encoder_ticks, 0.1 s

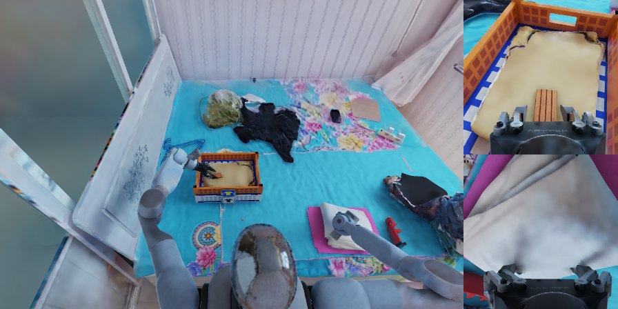R joints 36 3 -94 109 -51 -9 -59, 420 -583 75, 39 -52 -76, 80 60 1, 91. L joints -28 -62 76 -36 -57 9 65, 712 150 144, 19 -62 -76, -96 -28 0, 53. Camera -120 66 1236, 67 -1 -74, -2 -100 0
2458,2077,977,3286,1464,1941,1375,91,1727,1343,2911,1642,1394,2151,2783,53

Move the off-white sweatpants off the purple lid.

2458,2077,977,3286,1464,1941,1375,51,1727,1343,2911,1642,1394,2151,2783,54
